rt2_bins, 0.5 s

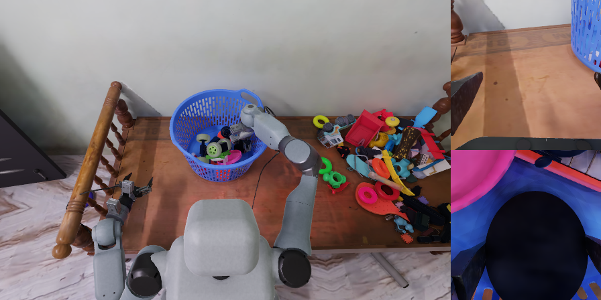R 657 -130 30, 10 5 -99, 92 38 11, 86. L 422 354 150, 94 -21 -27, -21 -98 0, 101. Camera -100 9 1152, 55 -3 -84, -2 -100 3

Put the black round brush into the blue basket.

0 128 128 128 128 127 128 0 128 128 128 128 128 128 0
